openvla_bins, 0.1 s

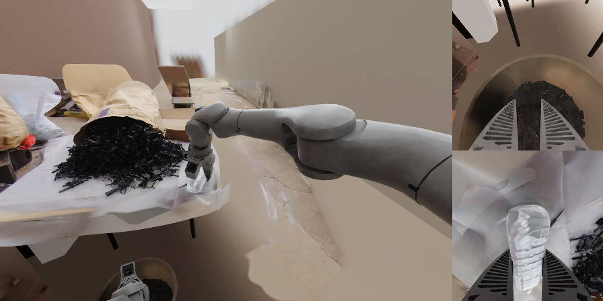R -111 110 802, -11 56 82, -95 -31 8, 60. L -352 536 680, -38 52 76, 87 -9 49, 44. Base. Camera 490, -1 -89 -46

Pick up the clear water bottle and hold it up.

128 128 128 128 128 128 103 129 138 133 124 129 127 71 128 128 128
